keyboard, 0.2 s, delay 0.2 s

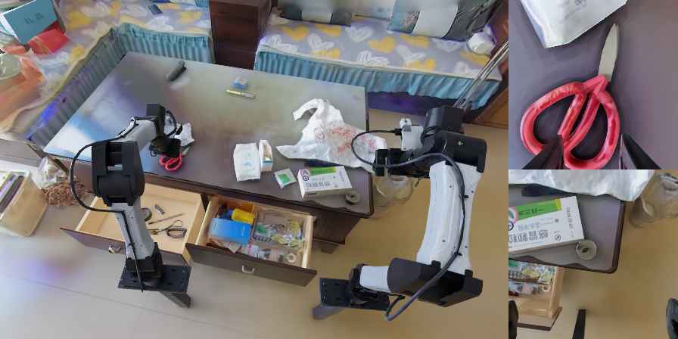R 393 588 418, 4 88 47, 100 -2 -5, 98. L -293 831 642, 8 95 32, 97 0 -24, 37. Camera 1217, 2 82 57, 100 -3 0

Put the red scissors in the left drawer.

L> w2
